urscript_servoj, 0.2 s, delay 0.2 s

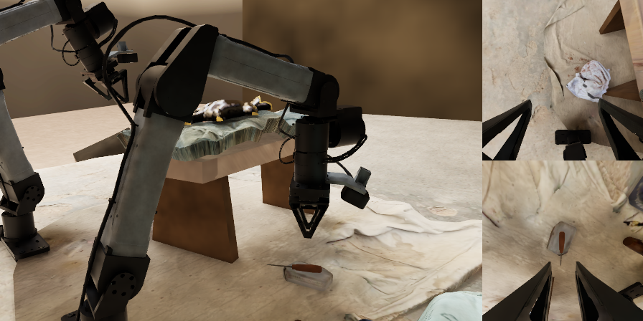R joints -11 110 93 -72 0 42, 357 -305 118, 2 0 -100, -80 -61 -1, 36. L joints 13 77 99 -85 7 12, 272 279 317, 48 -1 -88, -1 -100 0, 98. Camera -189 -745 415, 64 73 -24, 75 -66 0
servoj([-0.1920, 1.9115, 1.6229, -1.2642, -0.0012, 0.7244]) # right
rq_move(163) # right
servoj([0.2316, 1.3376, 1.7310, -1.4775, 0.1185, 0.2152]) # left
rq_move(0) # left

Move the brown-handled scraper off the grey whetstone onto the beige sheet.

servoj([-0.1893, 1.9622, 1.6533, -1.2656, -0.0028, 0.7958]) # right
